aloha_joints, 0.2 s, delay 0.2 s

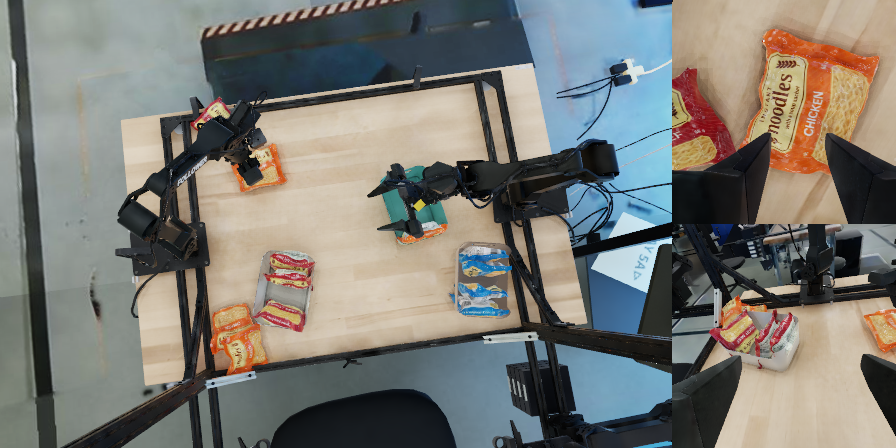R joints -2 71 47 2 -11 7, -18 -54 252, -16 91 -37, 98 10 -18, 79. L joints 48 89 59 -52 5 25, 201 253 91, 4 -14 -99, -93 -38 2, 35. Camera -209 74 1448, 15 -2 -99, -15 -99 0
[0.842, 1.556, 1.026, -0.914, 0.085, 0.432, 0.44, -0.043, 1.241, 0.821, 0.033, -0.195, 0.117, 0.99]

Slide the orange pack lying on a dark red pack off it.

[0.835, 1.552, 1.003, -0.895, 0.081, 0.425, 0.44, -0.043, 1.241, 0.821, 0.033, -0.195, 0.117, 1.00]
